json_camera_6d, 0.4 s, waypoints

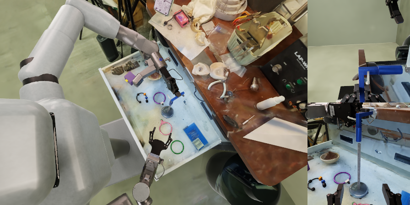R 40 142 746, 33 -85 41, 94 33 -8, 70. L 105 -32 682, 49 85 -21, 0 24 97, 9. Camera 924, 0 -25 -97
{"right": {"position": [0.040, 0.142, 0.746], "rotation": [0.068, -0.413, -0.908, 0.940, 0.330, -0.079], "gripper": 0.070}, "left": {"position": [0.105, -0.032, 0.682], "rotation": [-0.872, 0.476, -0.117, 0.002, 0.243, 0.970], "gripper": 0.009}}

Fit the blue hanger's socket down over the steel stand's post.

{"right": {"position": [0.040, 0.142, 0.746], "rotation": [0.068, -0.414, -0.908, 0.941, 0.330, -0.079], "gripper": 0.070}, "left": {"position": [0.107, -0.032, 0.688], "rotation": [-0.871, 0.476, -0.120, 0.003, 0.250, 0.968], "gripper": 0.000}}
